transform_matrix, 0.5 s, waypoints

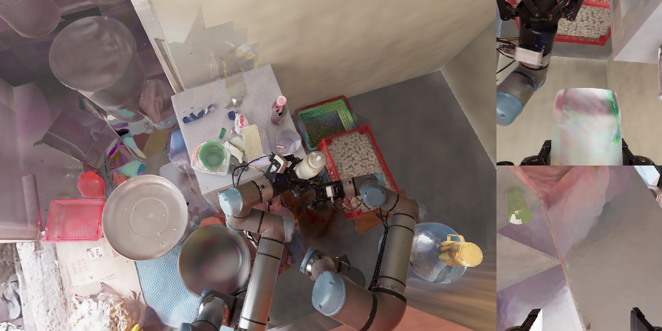R 388 -127 490, 18 93 -32, -89 29 35, 87. L 439 -134 753, 14 -95 -29, 99 15 0, 64. Camera 266 142 1705, 25 -9 -96, -31 -95 0
right matrix: -0.414 -0.893 0.178 0.388 -0.223 0.289 0.931 -0.127 -0.883 0.345 -0.319 0.490; gripper: 0.087
left matrix: -0.043 0.989 0.139 0.439 0.288 0.146 -0.947 -0.134 -0.957 -0.001 -0.291 0.753; gripper: 0.064

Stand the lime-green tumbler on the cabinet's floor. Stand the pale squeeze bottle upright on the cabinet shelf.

right matrix: -0.172 -0.985 0.032 0.408 -0.192 0.065 0.979 -0.180 -0.966 0.162 -0.200 0.691; gripper: 0.088
left matrix: -0.045 0.989 0.139 0.439 0.289 0.146 -0.946 -0.134 -0.956 -0.002 -0.292 0.753; gripper: 0.024
